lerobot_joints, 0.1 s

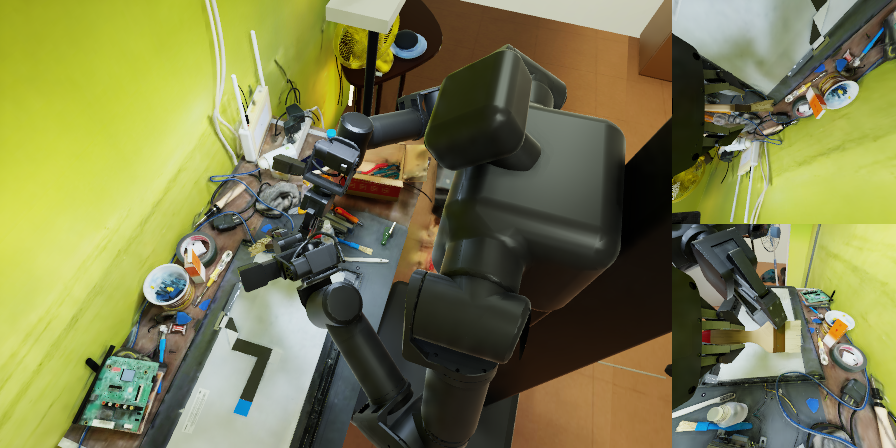R joints -26 -33 44 -116 -133 35 -66, 339 33 188, 13 61 -78, 4 -79 -61, 22. L joints 8 23 -21 -133 98 8 65, 395 75 184, 65 -35 -68, 46 -53 71, 48. Camera 95 436 1009, 20 -48 -85, -93 -37 0
{"right_j1.pos": -26.4, "right_j2.pos": -32.6, "right_j3.pos": 43.6, "right_j4.pos": -116.1, "right_j5.pos": -132.8, "right_j6.pos": 34.8, "right_j7.pos": -66.0, "right_grip.pos": 21, "left_j1.pos": 7.7, "left_j2.pos": 23.0, "left_j3.pos": -21.4, "left_j4.pos": -132.7, "left_j5.pos": 98.1, "left_j6.pos": 8.3, "left_j7.pos": 64.8, "left_grip.pos": 45}

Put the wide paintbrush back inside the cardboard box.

{"right_j1.pos": -22.7, "right_j2.pos": -39.7, "right_j3.pos": 40.1, "right_j4.pos": -120.0, "right_j5.pos": -132.7, "right_j6.pos": 37.3, "right_j7.pos": -61.6, "right_grip.pos": 0, "left_j1.pos": 12.6, "left_j2.pos": 26.0, "left_j3.pos": -18.1, "left_j4.pos": -141.8, "left_j5.pos": 100.4, "left_j6.pos": 7.4, "left_j7.pos": 68.8, "left_grip.pos": 45}
